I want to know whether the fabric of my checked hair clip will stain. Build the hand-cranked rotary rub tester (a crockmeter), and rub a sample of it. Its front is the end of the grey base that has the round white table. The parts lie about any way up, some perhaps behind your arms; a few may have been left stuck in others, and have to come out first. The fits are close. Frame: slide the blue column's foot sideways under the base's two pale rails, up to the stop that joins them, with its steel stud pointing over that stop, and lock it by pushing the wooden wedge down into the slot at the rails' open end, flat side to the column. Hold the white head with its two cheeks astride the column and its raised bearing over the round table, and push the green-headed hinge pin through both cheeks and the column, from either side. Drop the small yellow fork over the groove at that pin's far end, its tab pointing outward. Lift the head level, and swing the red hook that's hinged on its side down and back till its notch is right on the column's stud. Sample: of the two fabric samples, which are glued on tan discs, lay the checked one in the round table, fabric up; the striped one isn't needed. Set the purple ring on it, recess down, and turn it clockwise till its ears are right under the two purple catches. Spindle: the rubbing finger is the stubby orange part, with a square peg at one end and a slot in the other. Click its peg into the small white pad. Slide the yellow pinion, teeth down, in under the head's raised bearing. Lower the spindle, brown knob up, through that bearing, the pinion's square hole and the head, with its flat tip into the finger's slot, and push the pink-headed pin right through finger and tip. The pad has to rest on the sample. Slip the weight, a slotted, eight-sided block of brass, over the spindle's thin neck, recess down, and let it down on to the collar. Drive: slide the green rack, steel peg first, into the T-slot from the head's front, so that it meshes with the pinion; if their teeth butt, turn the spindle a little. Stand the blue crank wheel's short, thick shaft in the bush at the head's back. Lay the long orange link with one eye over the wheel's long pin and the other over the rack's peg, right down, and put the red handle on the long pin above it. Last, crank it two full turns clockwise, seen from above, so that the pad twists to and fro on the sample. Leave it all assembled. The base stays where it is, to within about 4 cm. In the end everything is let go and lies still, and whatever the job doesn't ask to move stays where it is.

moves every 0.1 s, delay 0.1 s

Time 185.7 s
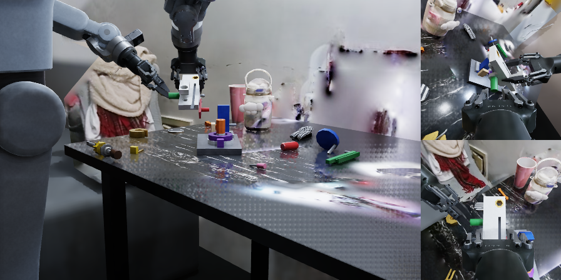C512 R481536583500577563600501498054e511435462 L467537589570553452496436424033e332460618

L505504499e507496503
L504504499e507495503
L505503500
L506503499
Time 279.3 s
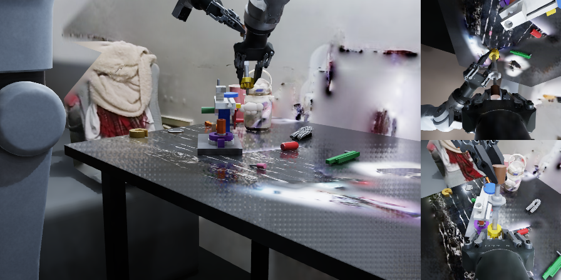C512 R517526542489576564599501516033e502444410 L519493550559550436561524575022e388433618

R500511495 L501489502
R500509496e501494501 L500491502
R501509496e501493502 L500491502
R502507497 L500491502
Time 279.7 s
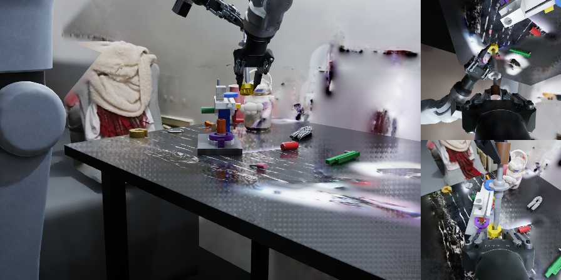C512 R517529541489576564599501515033e502444410 L519490551559550436561524575022e387432618

R502506498 L500492501
R501504498 L500495501
R500503498 L500497501
R500503499 L500498500
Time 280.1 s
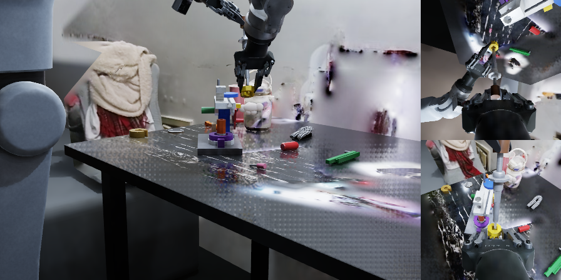C512 R518530540489576564599501515033e502443410 L519489551559550436561524575022e387431618

R501503499 L501498500
R500502499 L501498500
R500502499 L500498500
R500502499 L500498500
R500502499 L500498499
R500502499 L500498499
R500502499 L500498500
L500498500
L500498499
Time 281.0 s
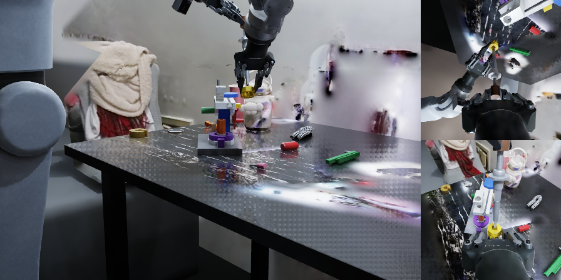C512 R518531540489576564599501515033e502443410 L519489552559550436561524575022e386431619

L500498499
L500498500
hold
R497504501502501500490 L494490510
R494508502504502500490 L487481521
R492507500503501501490 L490483520
R485501507507502501490 L483495515504499502490
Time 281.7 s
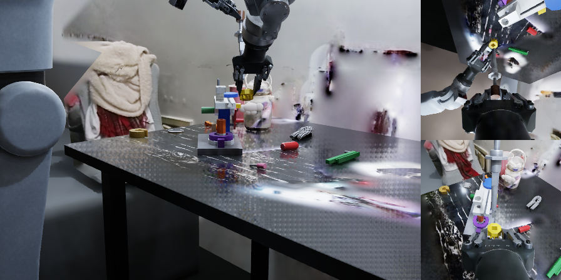C512 R516533541491574567599500514033e501445409 L516483558560549437561524576022e381428620

R479494516513504501490 L473503515507498504490
R477496512510503502490 L476501514506498503490
R478495511509503502490 L475503510505499503490
R479492515511504501490 L474504511506499503490
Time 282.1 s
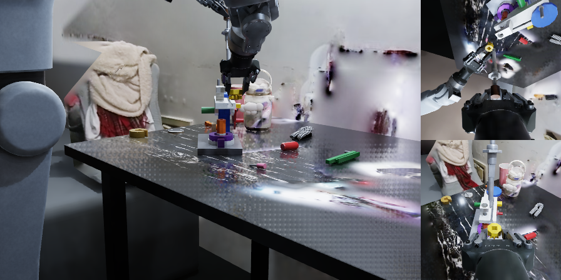C512 R510531546494564577600499509033e500447406 L508484563559556442558521579022e374425621

R478496512510503501490 L476503513506499503490
R486498506506501501490 L486502505503500502490
R493503505 L488502504502499502490
R498504507502501500490 L487503506503499502490
